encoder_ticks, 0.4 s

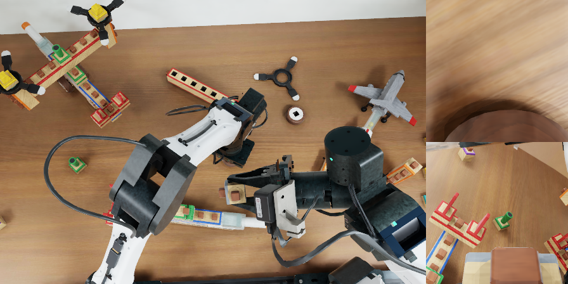R joints 27 51 52 -32 -52 -59, 162 -15 331, 9 95 -31, 85 9 52, 31. L joints -40 130 94 -52 0 -10, 328 -29 16, 1 -2 -100, -48 -88 1, 51. Camera 30 27 893, 36 -1 -93, -5 -100 -1
2356,2630,2640,1682,1452,1378,31,1594,3527,3113,1451,2046,1932,51

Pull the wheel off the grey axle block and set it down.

2356,2630,2640,1682,1452,1378,0,1590,3531,3113,1451,2044,1932,17
